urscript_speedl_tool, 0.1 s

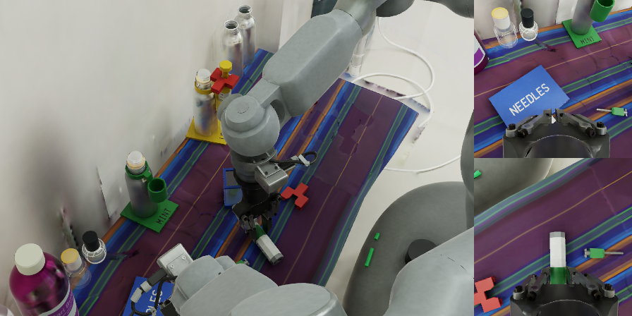R 45 1049 641, 8 99 -11, -83 1 -57, 25. L -103 1006 484, -24 89 39, 76 -8 64, 5. Camera 1068, 0 78 62, 100 0 0

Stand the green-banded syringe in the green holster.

speedl(in_tool([0.010, -0.008, -0.062, 0.00, 0.00, 0.00]), a=5) # right
rq_move(255) # right
speedl(in_tool([0.001, 0.019, 0.006, -0.18, 0.02, 0.27]), a=5) # left
rq_move(201) # left
